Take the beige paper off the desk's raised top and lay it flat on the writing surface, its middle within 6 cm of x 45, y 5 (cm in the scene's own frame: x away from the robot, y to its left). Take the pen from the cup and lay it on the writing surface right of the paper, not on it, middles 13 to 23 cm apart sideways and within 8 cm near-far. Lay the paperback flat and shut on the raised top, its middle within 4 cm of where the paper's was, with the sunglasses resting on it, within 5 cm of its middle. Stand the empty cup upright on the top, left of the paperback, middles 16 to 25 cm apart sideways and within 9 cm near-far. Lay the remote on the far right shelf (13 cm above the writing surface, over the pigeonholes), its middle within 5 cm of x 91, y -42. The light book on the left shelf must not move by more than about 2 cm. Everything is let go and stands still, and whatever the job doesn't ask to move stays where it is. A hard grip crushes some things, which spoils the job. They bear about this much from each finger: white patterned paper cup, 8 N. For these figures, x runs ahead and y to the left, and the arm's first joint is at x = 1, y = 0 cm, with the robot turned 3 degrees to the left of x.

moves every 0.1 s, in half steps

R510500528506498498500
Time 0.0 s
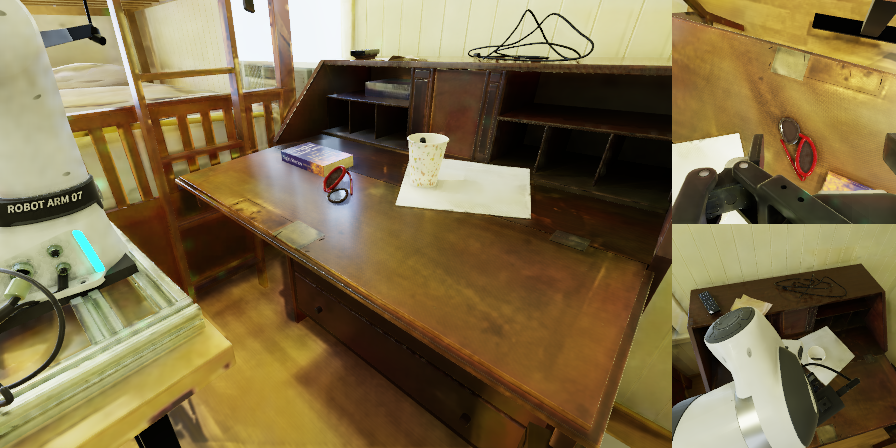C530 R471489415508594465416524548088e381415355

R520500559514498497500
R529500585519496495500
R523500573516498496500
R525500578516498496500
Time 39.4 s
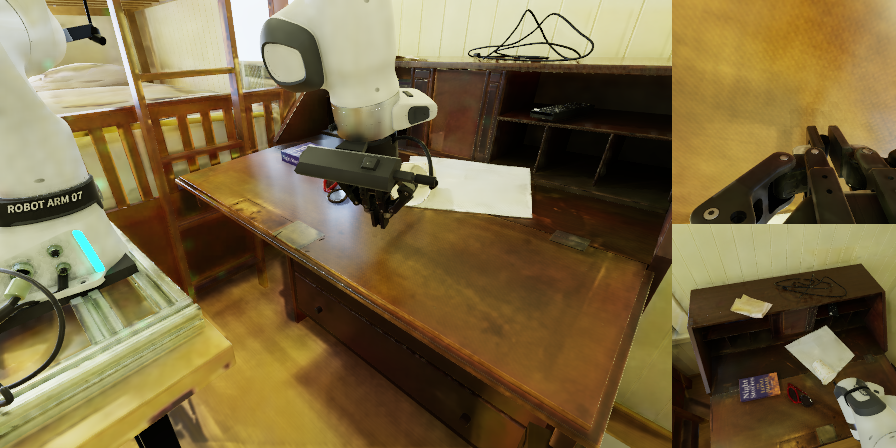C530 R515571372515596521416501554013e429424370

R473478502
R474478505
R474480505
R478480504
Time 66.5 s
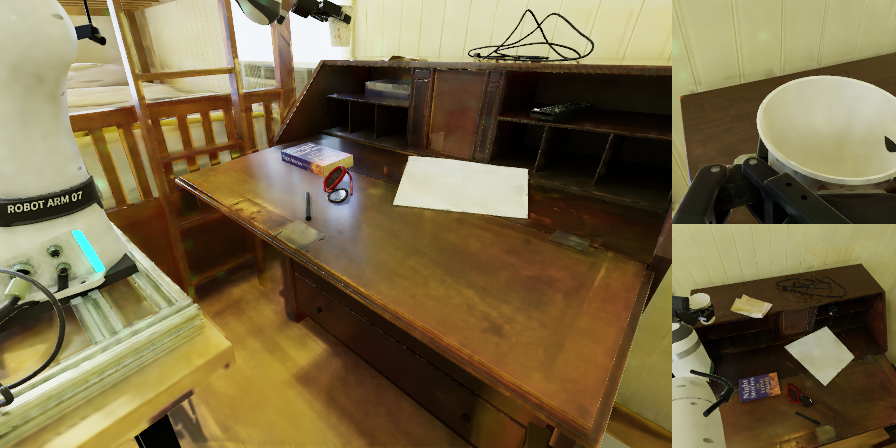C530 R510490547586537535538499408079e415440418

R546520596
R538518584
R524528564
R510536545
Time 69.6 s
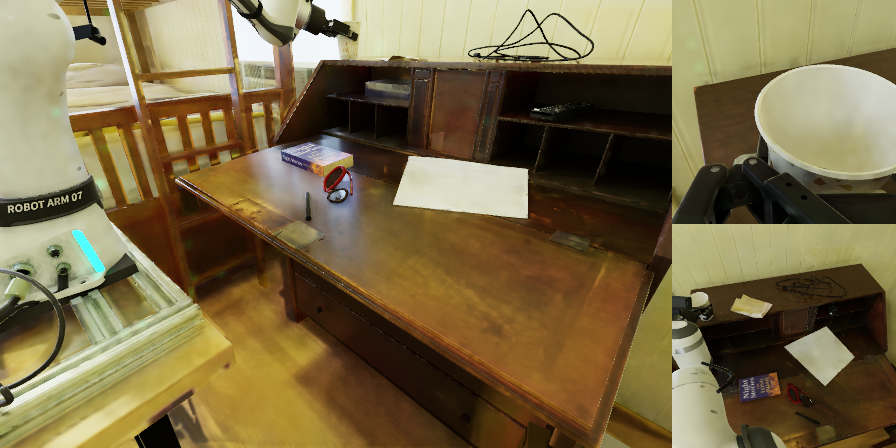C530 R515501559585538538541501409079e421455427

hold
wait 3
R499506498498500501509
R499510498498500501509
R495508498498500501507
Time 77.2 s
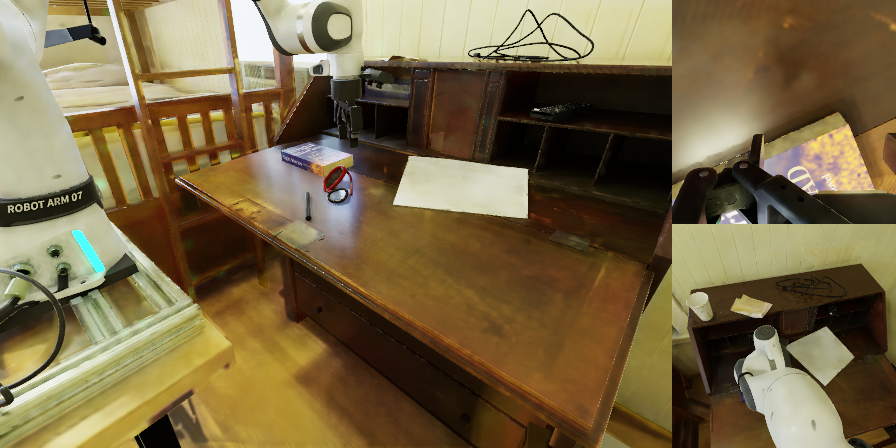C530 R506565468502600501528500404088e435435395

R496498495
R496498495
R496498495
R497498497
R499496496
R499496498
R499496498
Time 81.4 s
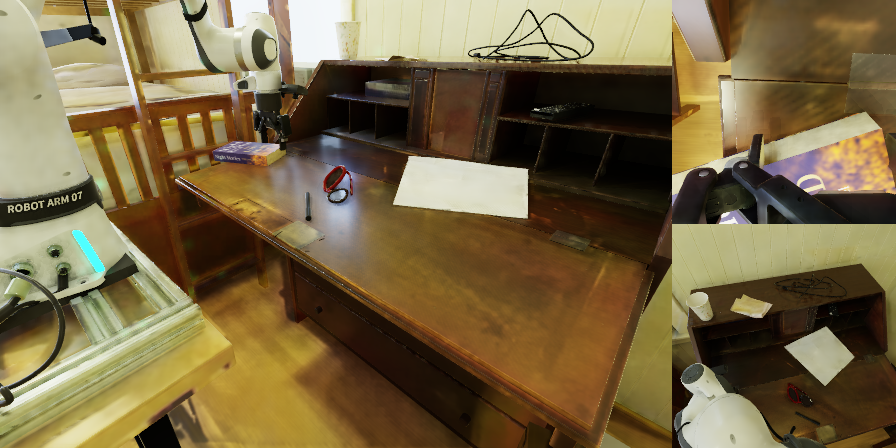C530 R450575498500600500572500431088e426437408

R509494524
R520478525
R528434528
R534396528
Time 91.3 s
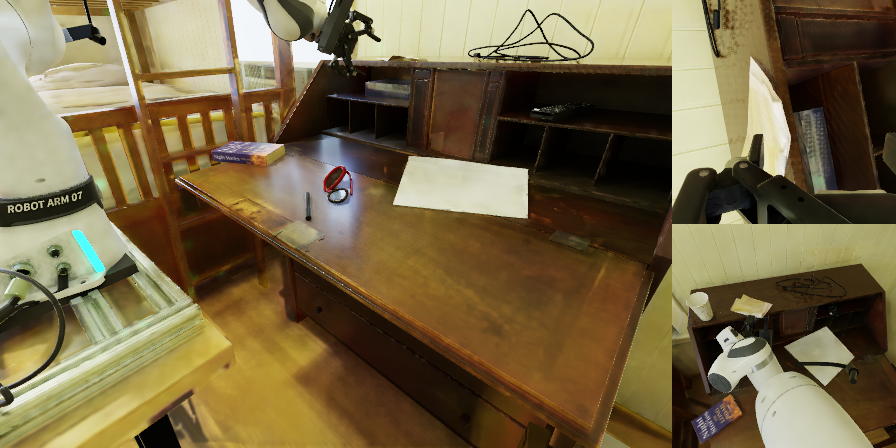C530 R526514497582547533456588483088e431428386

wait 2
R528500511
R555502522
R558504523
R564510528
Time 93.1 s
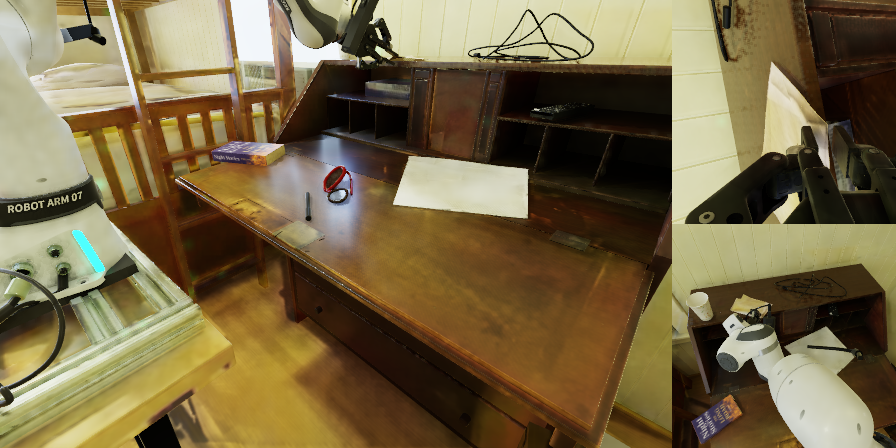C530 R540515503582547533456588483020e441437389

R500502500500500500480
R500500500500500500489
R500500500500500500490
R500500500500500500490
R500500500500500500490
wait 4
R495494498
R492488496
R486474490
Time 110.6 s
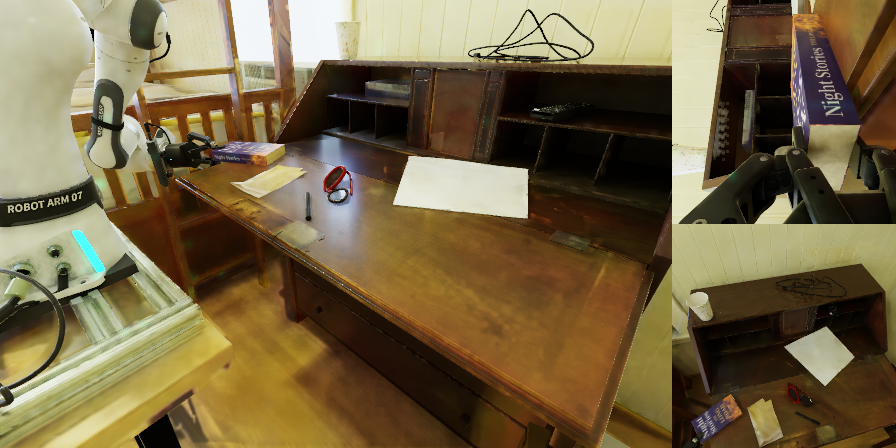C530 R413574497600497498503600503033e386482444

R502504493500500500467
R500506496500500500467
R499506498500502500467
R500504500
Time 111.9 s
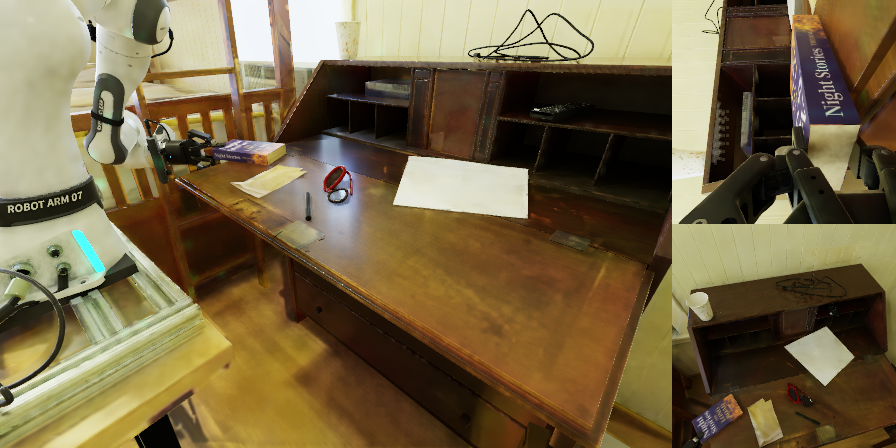C530 R413573496600499498501600504033e389480443

R501406491
R498422490495500493490
R498444490495498493490
R498460490493498494490
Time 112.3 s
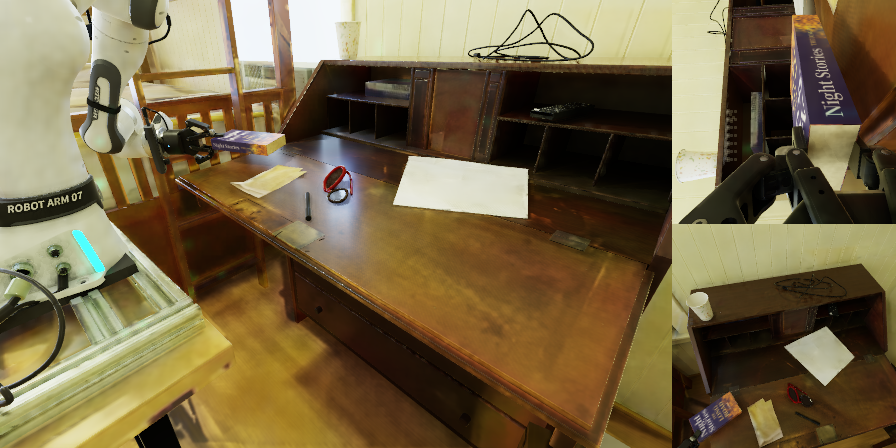C530 R414565496600500498500600505033e390473442

R498468490493500494490
R497468492495500493490
R499468496495500493490
R497472499498500494490
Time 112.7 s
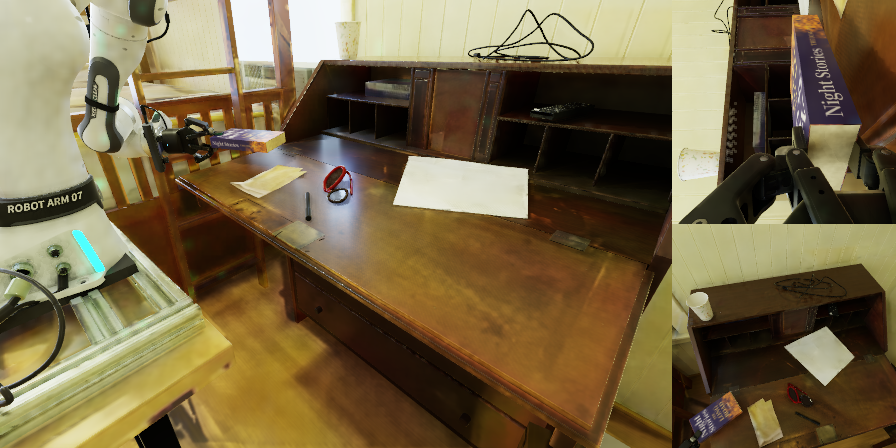C530 R414563495600499498501600503033e390472441

R498480501
R496490501
R496496501
R496502501
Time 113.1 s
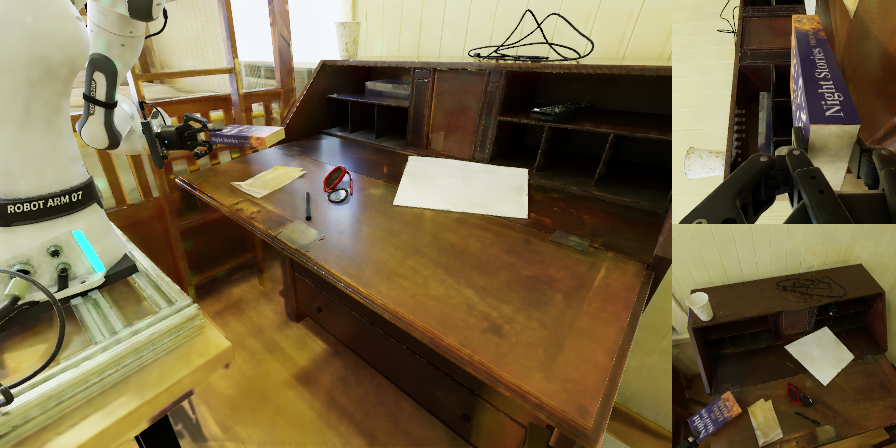C530 R414561495600498498502600503033e390470441

R498504501
R498504501
R500504500
R500504500
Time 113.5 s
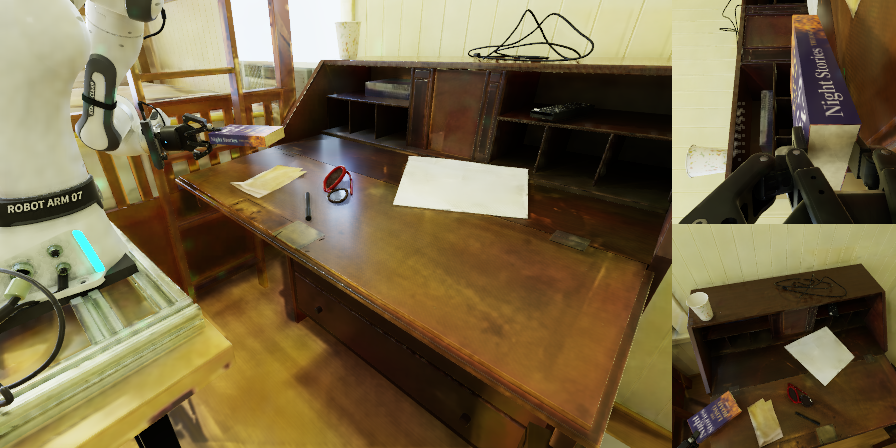C530 R414561495600497498503600502033e390469440

R500504500
R522464502500498500490
R546422504500496500490
R570384506501492502490
R586358507499490503490
R596356507498484505490
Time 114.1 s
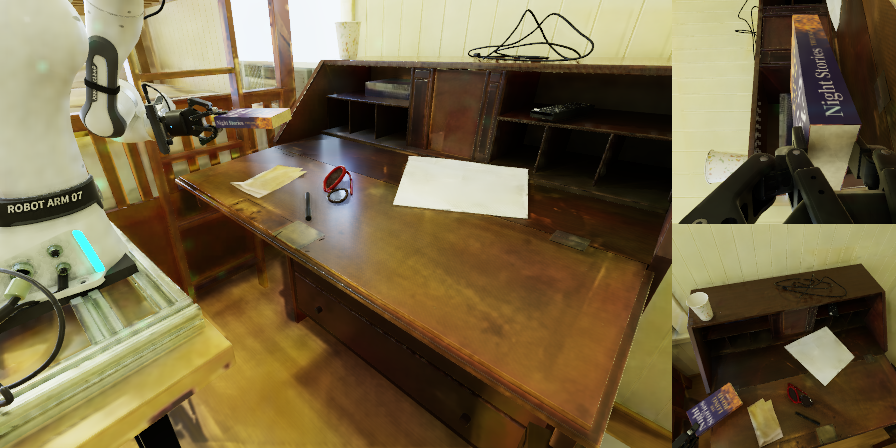C530 R422546496600495497505600503033e393459436

R599366508498480507490
R603380509496478508490
R606390510496476506490
R609400513496474506490
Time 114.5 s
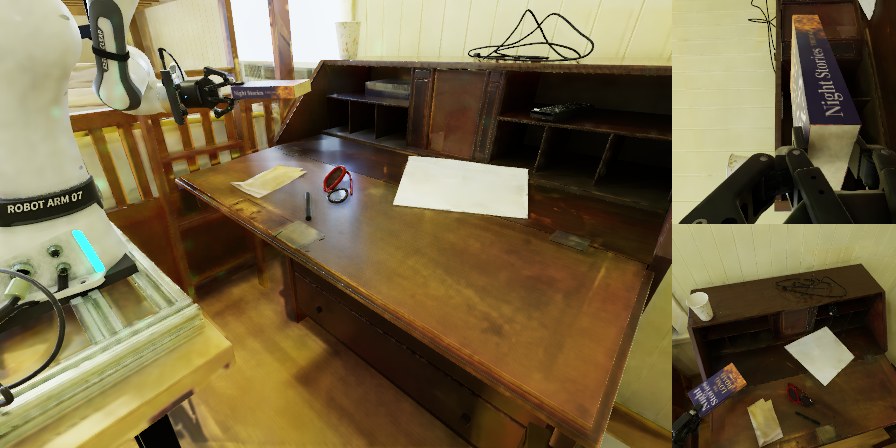C530 R438528497600496502504600503033e400442424

R612408514498474505490
R606424514497476503490
R597436515497476503490
R589446516497478503490
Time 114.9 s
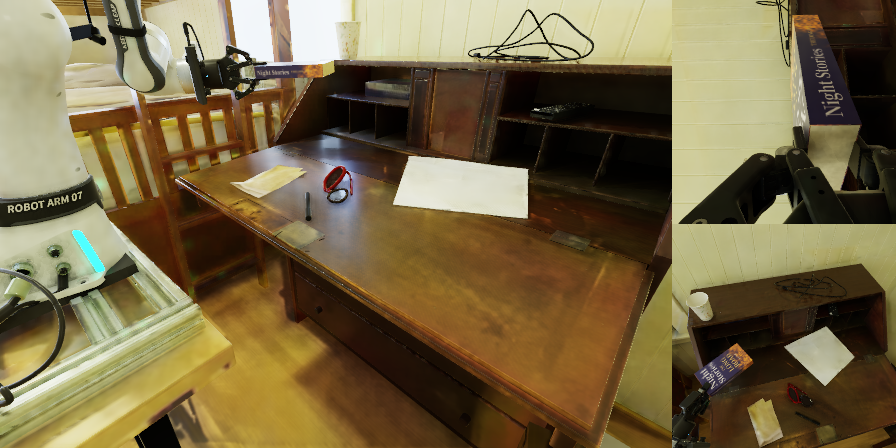C530 R454517498600498509502600502033e404432412

R584454520497478503490
R585458522496478501490
R586460524496478501490
R561470520498482501490
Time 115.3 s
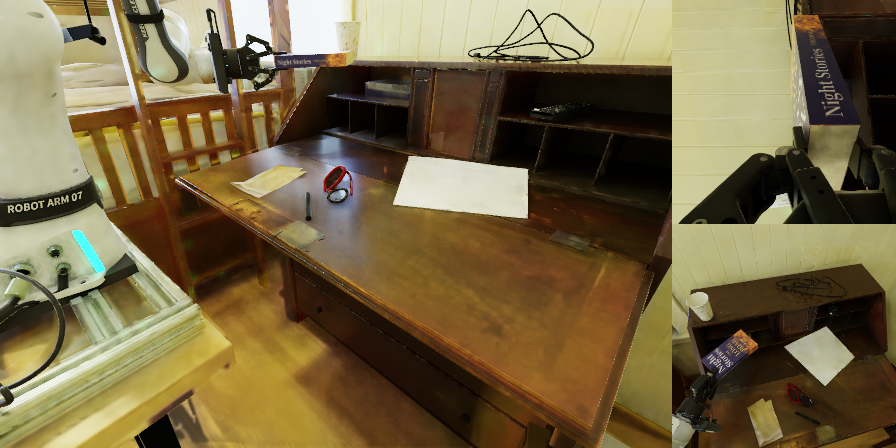C530 R468512499599498515502600502033e406427405

R561472522499482503490
R564472523499482503490
R576468527499480503490
R564472523498482501490
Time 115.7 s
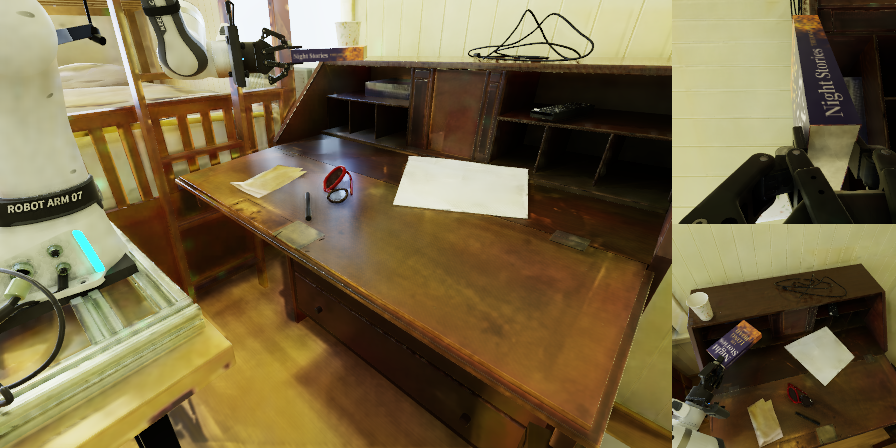C530 R478509500598498519501600502033e407426402

R569472526498482501490
R571474529498482501490
R580474537497482503490
R562478535499484503490
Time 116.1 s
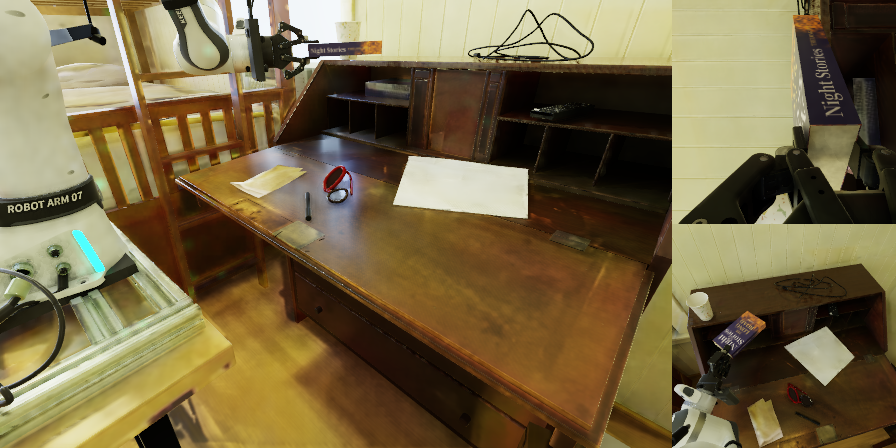C530 R489506501597499524501600501033e409425399

R568480539499486503490
R572484544499484503490
R583488550499484503490
R568492545499486503490
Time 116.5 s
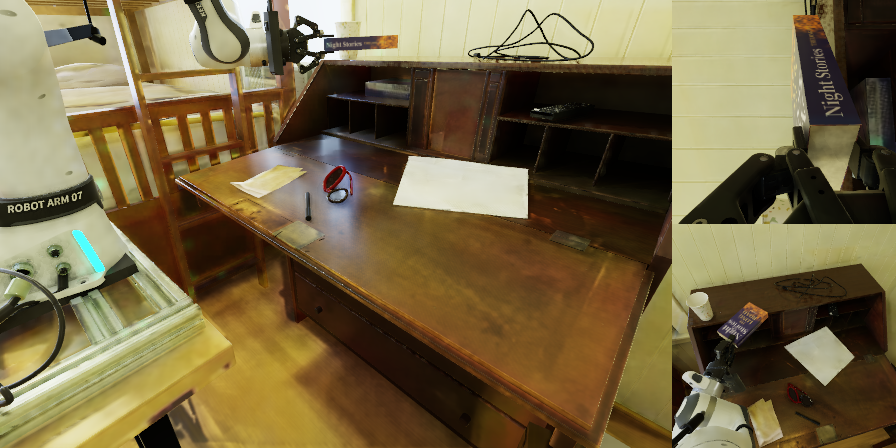C530 R500503503596499527501600501033e412425398

R576502549499486503490
R578510556499486503490
R589514563499486503490
R574514556499488503490
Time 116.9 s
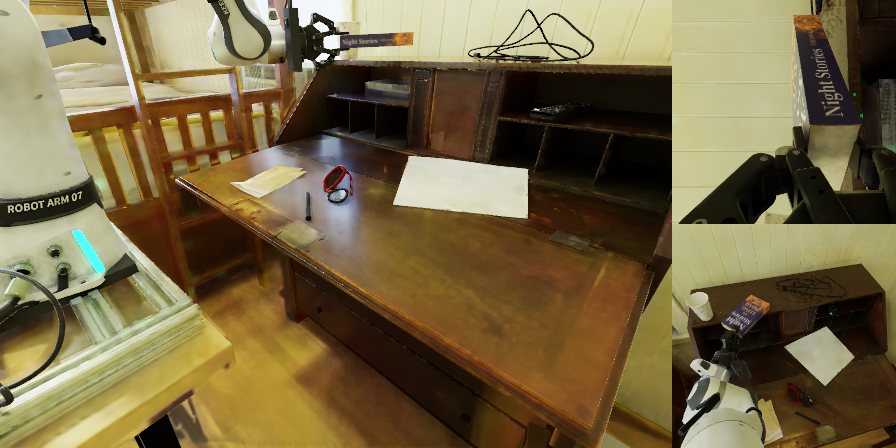C530 R510502506595499531501600501033e417427399

R577520557499488503490
R573522558499488503490
R570522557499488503490
R557520549499490503490
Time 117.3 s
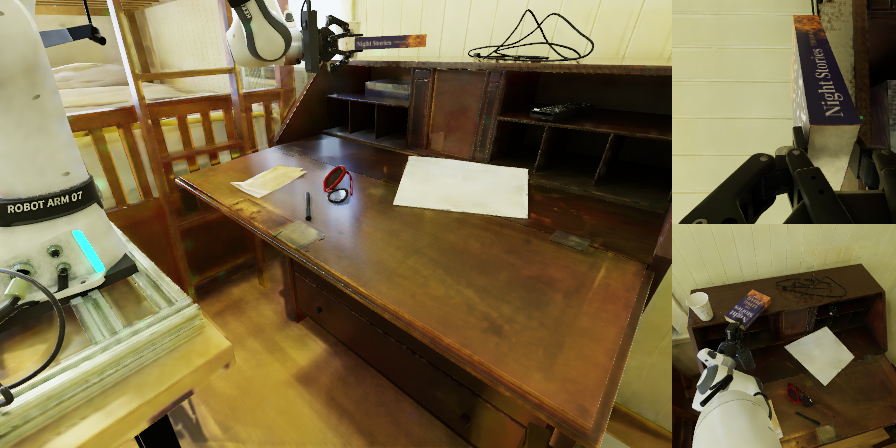C530 R519504510594499533501600500033e422431401

R551522545499490503490
R543524542499490503490
R539524541499490503490
R537524537499492503490
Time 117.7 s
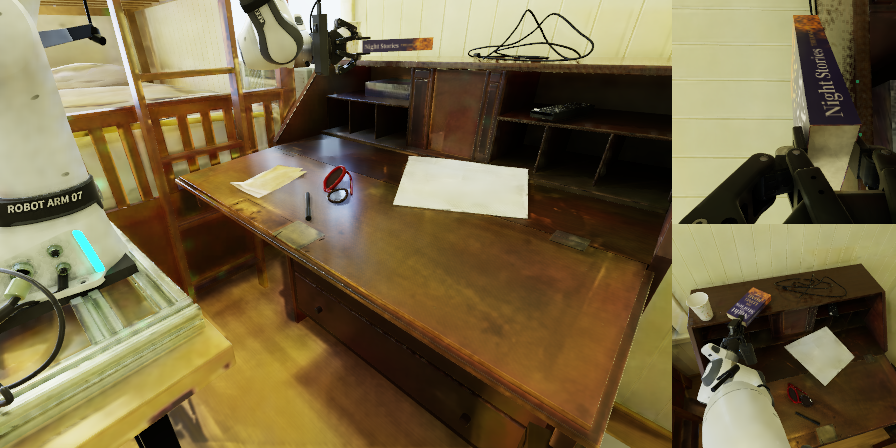C530 R524506512594499534501600500033e425434403

R529520532499492503490
R524520530499492503490
R521522528499492503490
R521524528499492503490
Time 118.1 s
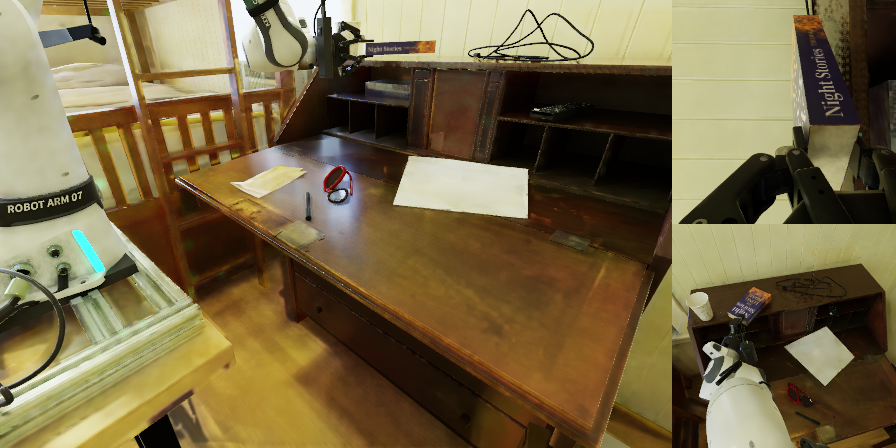C530 R526507514594500534500600500033e427435405

R521526528499492503490
R521526527499492503490
R520522525501492502490
R517516522501494502490
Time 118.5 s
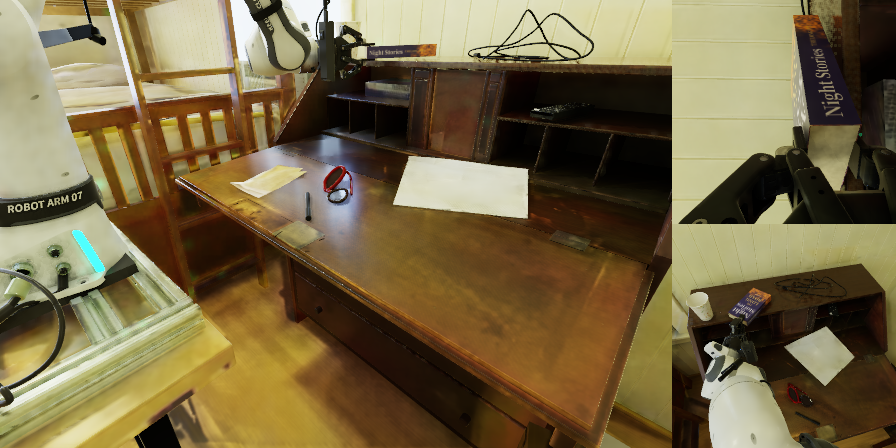C530 R527510514594500534500600499033e428437406

R514512520501494502490
R511508519501494502490
R511508519501494502490
R511508519501494502490
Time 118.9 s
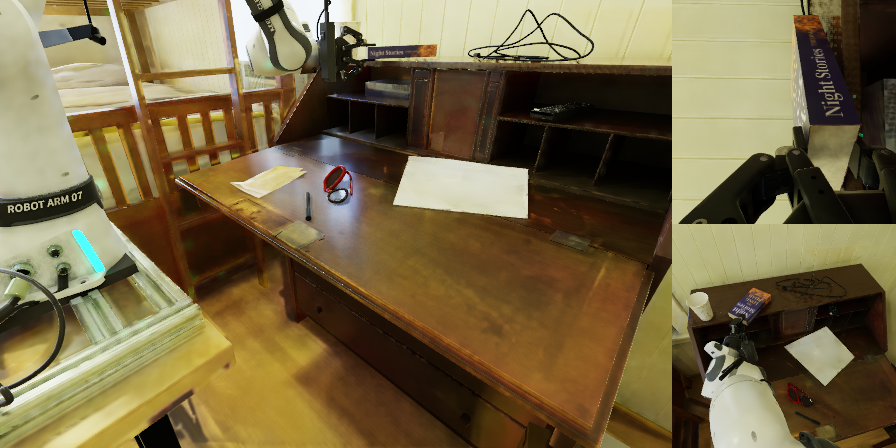C530 R527510515594500535501600499033e429437406

R511510517501494502490
R507508512
R503506508
R500502504
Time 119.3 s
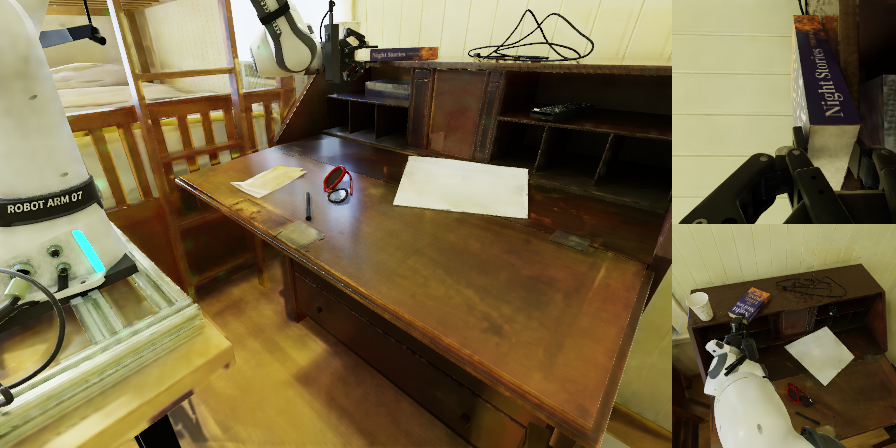C530 R529511517593500537500600499033e431439406

R496500501
R496498500
R497498499
hold
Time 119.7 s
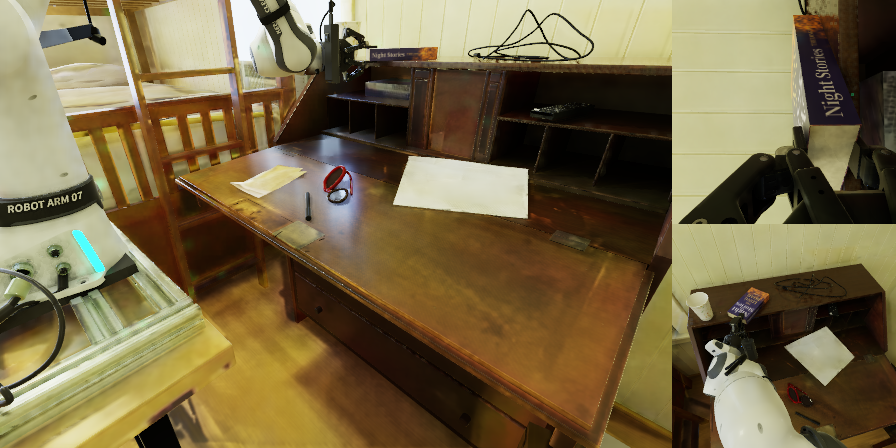C530 R529511517593500537500600500033e431439406

R499498496
R499498496
R499498496
R499498496
R499498496
R499498496
R499498496500500500529
R499498496500500500529
R499498496500500500529
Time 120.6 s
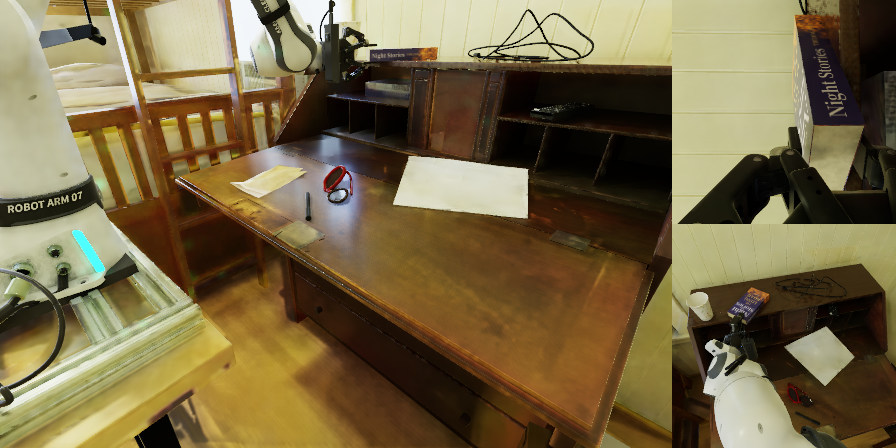C530 R529510517593500537500600500044e431439406

R499500496500500500522
R499506496498500501513
R499512496498500501505
R497512497
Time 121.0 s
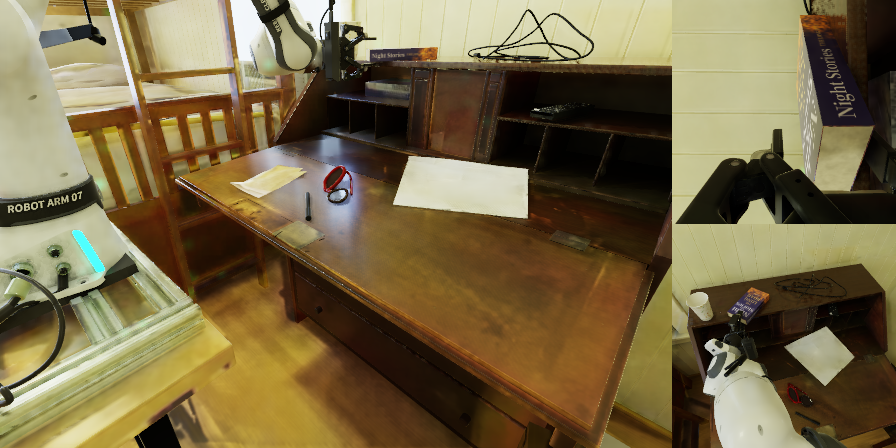C530 R529510517593500537500600500062e430439406

R497512497
R497508499
R499506498
R500502500
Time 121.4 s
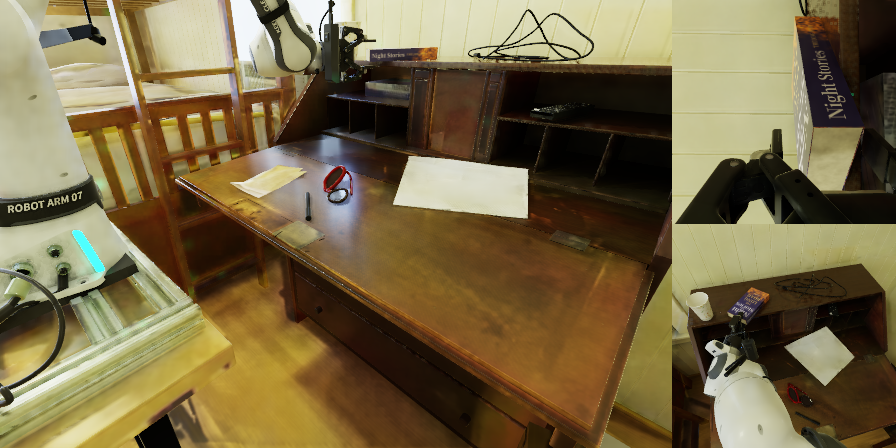C530 R529511517593500537500600500062e430439406

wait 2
R491500499
R483500495
R464498488
R446496482
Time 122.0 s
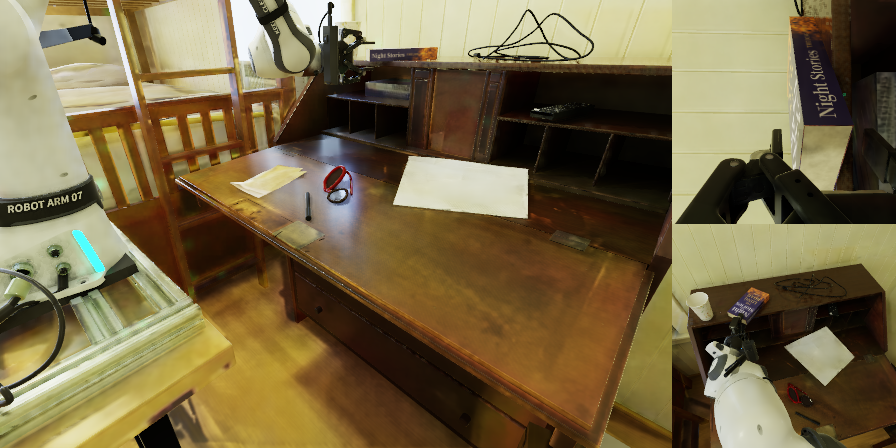C530 R527512516593501538499600499062e430438406

R423490471
R407486462
R422484463
R444486448500514513525
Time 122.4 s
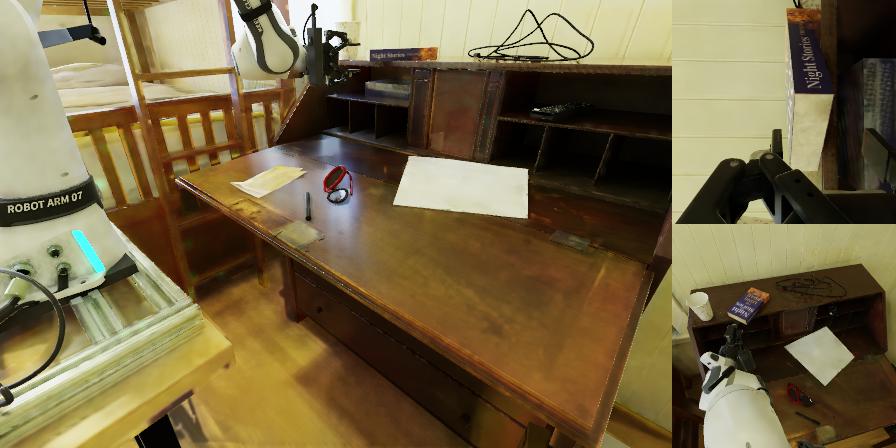C530 R517513514592501540499600499062e426435404

R468486437498526524525
R482486428496532536523
R482488430492532541514
R482492430491530544505
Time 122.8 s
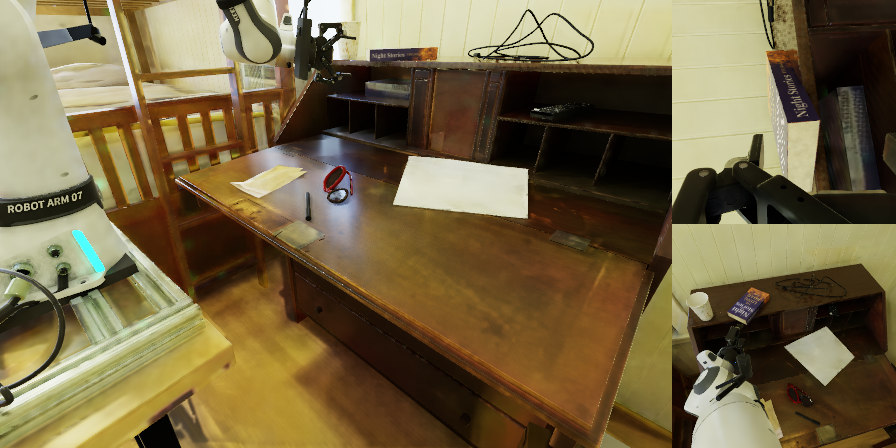C530 R514512504596517524483598500088e421429400

R482496430489530545500
R482504430490530547500
R481510430490530547500
R479514433492528548500
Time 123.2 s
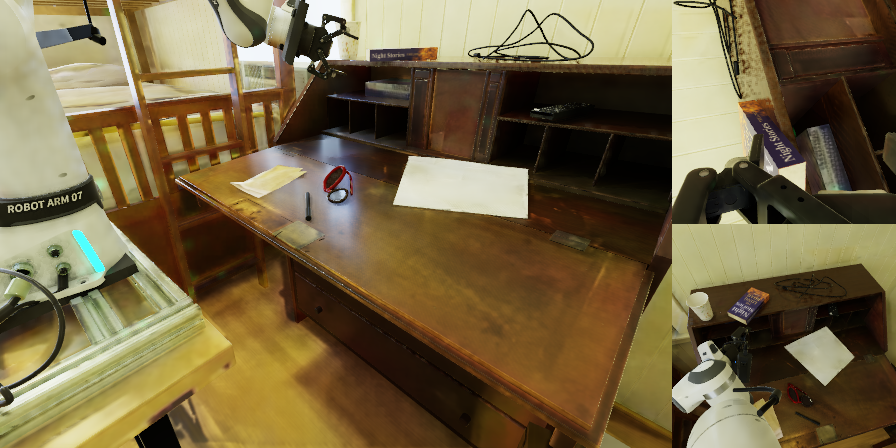C530 R513513494592538507461592502088e417425395

R480516435492528548500
R481518437492528548500
R481520437492528548500
R482522440494526547500
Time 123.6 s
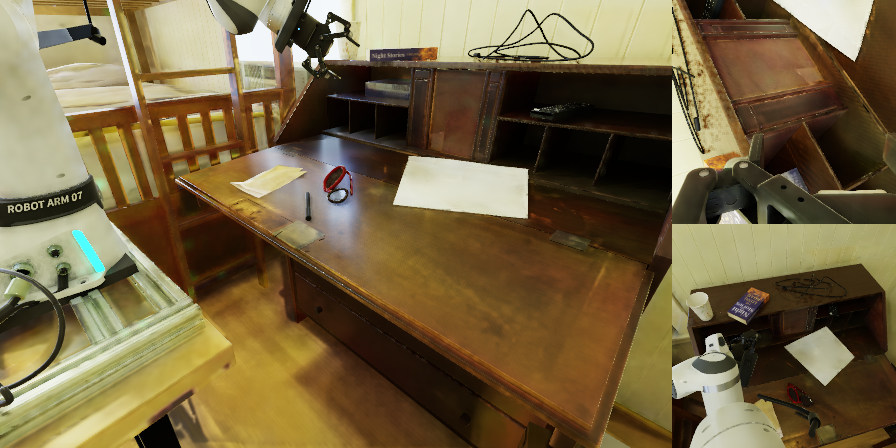C530 R510517482581558491442581508088e416423392

R483524442494528547500
R485526442492528548500
R482526440492528548500
R482530440492528548500
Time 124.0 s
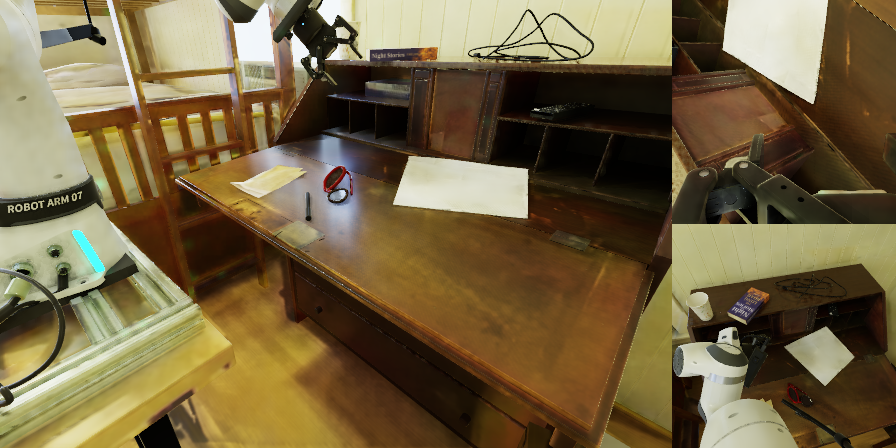C530 R508522472563574478428567516088e416423390

R480532441492528548500
R481536443493528550500
R481542447493528551500
R483552453493528551500
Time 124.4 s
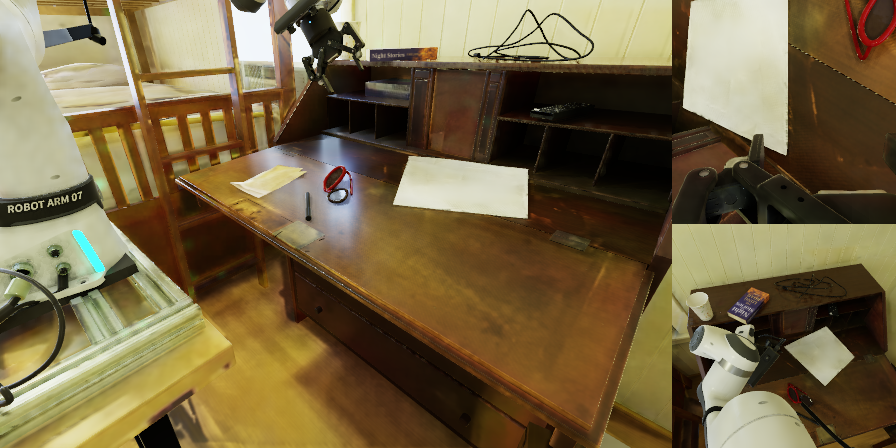C530 R506527459542584466419552527088e419424389

R484558457494528553500
R483568459496528553500
R484574461497530555500
R484580463499528554500
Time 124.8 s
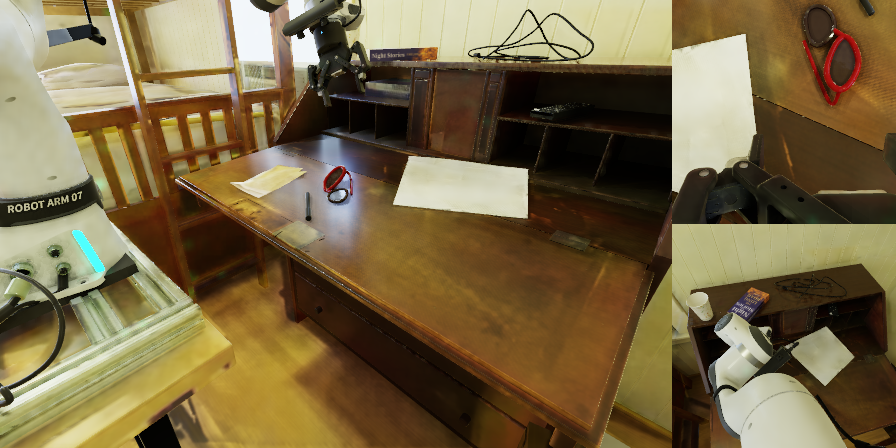C530 R503536449516589458415534540088e426427390

R486582467498528552500
R490562485500520540500
R491562488502520540500
R488560492501518538500
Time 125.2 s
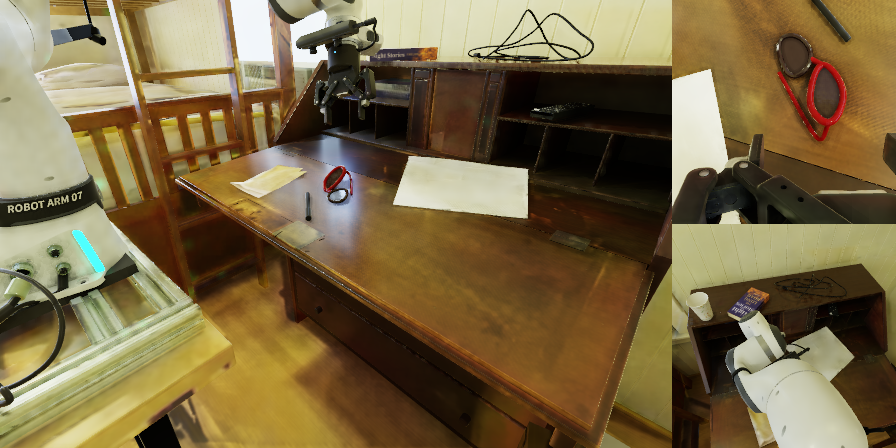C530 R502547442495589455416521550088e435433391

R488558490501518538500
R491554493502516535500
R493548498505512530500
R493538505506510528500
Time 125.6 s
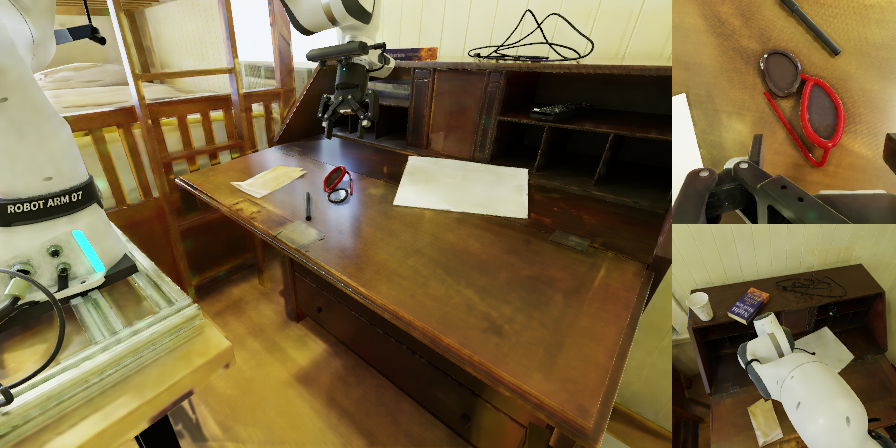C530 R501555437481587454419512557088e442438391

R492530507505508524500
R493522511506506521500
R494518513505506519500
R493516511505506519500
